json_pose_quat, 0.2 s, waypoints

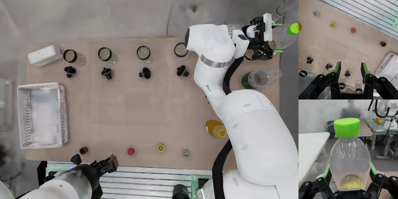R 673 -581 133, 3 -97 -23, -100 -3 1, 82. L 268 7 313, 2 -1 -100, -37 93 -2, 49. Camera 449 -206 852, 1 14 -99, 0 -99 -14
{"right": {"position": [0.673, -0.581, 0.133], "rotation": [0.435, 0.565, -0.544, 0.442], "gripper": 0.082}, "left": {"position": [0.268, 0.007, 0.313], "rotation": [0.009, -0.187, 0.982, -0.008], "gripper": 0.049}}

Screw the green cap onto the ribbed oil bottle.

{"right": {"position": [0.676, -0.573, 0.142], "rotation": [0.434, 0.565, -0.542, 0.446]}, "left": {"position": [0.267, -0.004, 0.297], "rotation": [0.012, -0.212, 0.977, -0.012]}}
